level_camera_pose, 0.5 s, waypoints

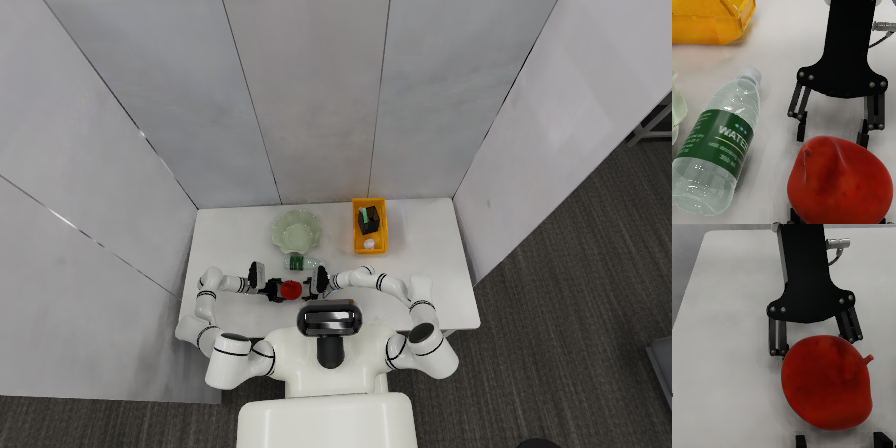R -138 1379 425, -67 74 7, 5 -4 100, 58. L -234 1379 422, 65 75 11, 12 5 -99, 58. Camera 1400, -1 88 47, 100 1 0
R465845356433574507505496600058 L441845356565575511512505401058

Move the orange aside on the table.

R470841356433574507505496600059 L438840355566574512512506401059
